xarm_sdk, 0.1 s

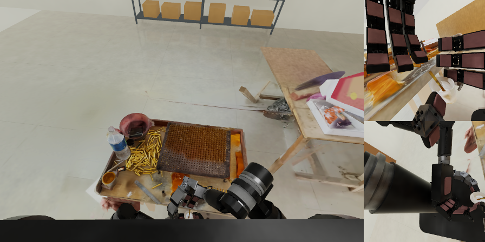R 250 17 168, 13 93 -35, -18 -32 -93, 117, tips -37 84 168, 68 210 227, 66 239 202, 66 254 167. L 282 -40 -28, 28 -25 -93, 4 97 -25, 33, tips -21 -98 159, -27 -145 160, -40 -148 123, -38 -167 96. Base. Camera 110 2 893, 64 -1 -77, 0 -100 1
right.set_servo_cartesian([250.4, 16.5, 168.3, -110.5, 6.9, -10.6])
right.set_gripper_position(850)
right.move_thumb(-37.4, 83.9, 167.7)
right.move_index(68.3, 210.3, 226.8)
right.move_middle(66.2, 238.6, 202.5)
right.move_ring(66.2, 254.5, 167.3)
left.set_servo_cartesian([282.4, -40.1, -27.9, -165.1, 16.5, -178.3])
left.set_gripper_position(227)
left.move_thumb(-20.6, -98.3, 158.8)
left.move_index(-26.6, -144.7, 159.7)
left.move_middle(-39.6, -148.2, 122.6)
left.move_ring(-38.3, -166.8, 96.4)
base.move(0.0, 0.0, 0.0)

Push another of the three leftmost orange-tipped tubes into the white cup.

right.set_servo_cartesian([258.6, 14.0, 172.8, -111.5, 6.1, -9.9])
right.move_thumb(-37.3, 83.9, 167.7)
right.move_index(67.9, 210.2, 226.8)
right.move_middle(65.9, 238.6, 202.5)
right.move_ring(66.2, 253.8, 166.8)
left.set_servo_cartesian([282.5, -40.2, -27.9, -165.1, 16.6, -178.4])
left.set_gripper_position(217)
left.move_thumb(-20.3, -98.3, 158.7)
left.move_index(-26.6, -145.3, 160.2)
left.move_middle(-39.6, -147.8, 122.3)
left.move_ring(-38.4, -166.3, 96.1)
base.move(-0.1, 0.2, 0.0)
